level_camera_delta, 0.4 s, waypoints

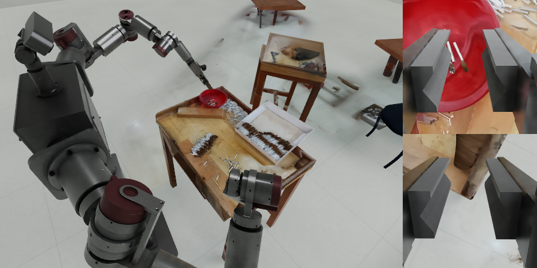R 148 754 381, 21 92 34, 87 -2 -49, 23. L 44 746 1090, 53 85 10, 29 -7 -95, 21. Camera 917, 0 73 69, 100 0 0

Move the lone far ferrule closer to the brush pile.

R559497649525509503499 L500500500500500500501
